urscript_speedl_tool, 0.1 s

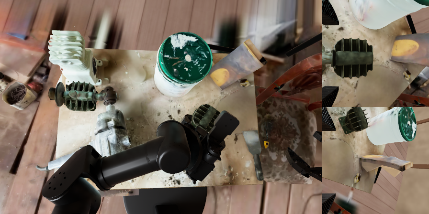R 508 604 10, -35 61 71, 90 0 44, 105. L 235 716 59, 29 84 45, 83 0 -55, 105. Camera 859, 11 98 17, 99 -12 0

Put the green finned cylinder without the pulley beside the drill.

speedl(in_tool([0.000, 0.000, 0.000, 0.00, 0.00, 0.00]), a=5) # right
rq_move(1) # right
speedl(in_tool([0.013, 0.006, 0.013, 0.00, 0.00, 0.00]), a=5) # left
rq_move(1) # left
